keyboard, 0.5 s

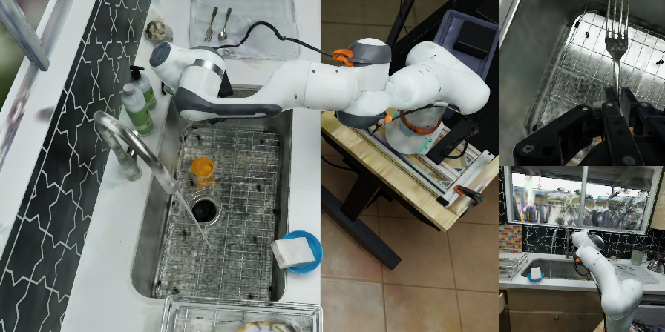R -93 1064 730, 36 92 11, 29 0 -96, 13. Camera 1346, 0 89 46, 100 0 0

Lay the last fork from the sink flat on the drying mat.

> d11 r13 w129 q21 x13
